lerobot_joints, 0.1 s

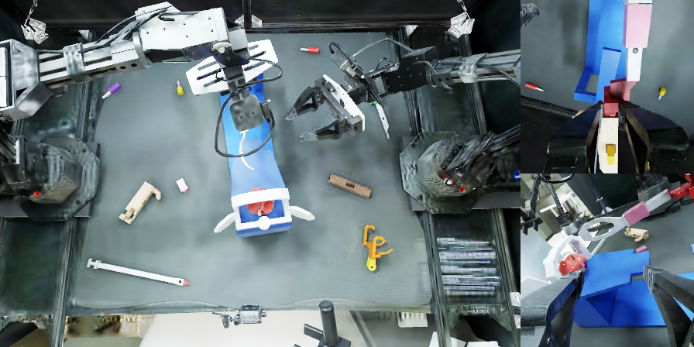R joints -43 0 55 108 74 -122, 59 -100 188, -41 91 -7, 84 35 -43, 58. L joints 12 19 -23 8 88 82, 136 16 221, 16 -7 -98, -32 94 -12, 14. Camera -198 -18 812, 25 -1 -97, -2 -100 1
{"right_j1.pos": -42.9, "right_j2.pos": 0.2, "right_j3.pos": 54.9, "right_j4.pos": 107.8, "right_j5.pos": 73.8, "right_j6.pos": -121.6, "right_grip.pos": 96, "left_j1.pos": 11.9, "left_j2.pos": 19.2, "left_j3.pos": -22.7, "left_j4.pos": 8.5, "left_j5.pos": 87.7, "left_j6.pos": 81.7, "left_grip.pos": 23}

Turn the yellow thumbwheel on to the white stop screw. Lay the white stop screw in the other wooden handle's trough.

{"right_j1.pos": -44.3, "right_j2.pos": -1.4, "right_j3.pos": 59.8, "right_j4.pos": 103.6, "right_j5.pos": 71.1, "right_j6.pos": -137.7, "right_grip.pos": 99, "left_j1.pos": 13.5, "left_j2.pos": 27.8, "left_j3.pos": -31.4, "left_j4.pos": 2.7, "left_j5.pos": 90.1, "left_j6.pos": 98.8, "left_grip.pos": 0}
